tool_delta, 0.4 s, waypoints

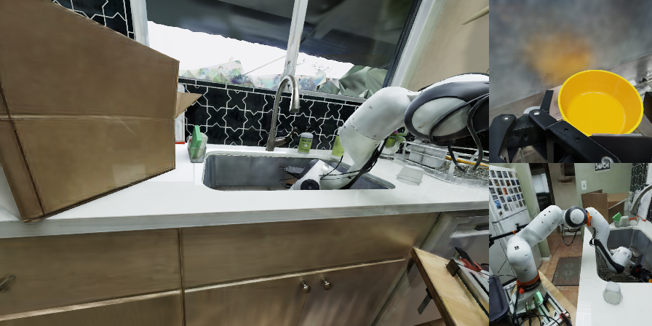R 357 411 817, 24 45 86, 96 0 -27, 88. Camera 460, 3 33 94, 100 -10 0

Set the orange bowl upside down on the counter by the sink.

R500500501500501500499
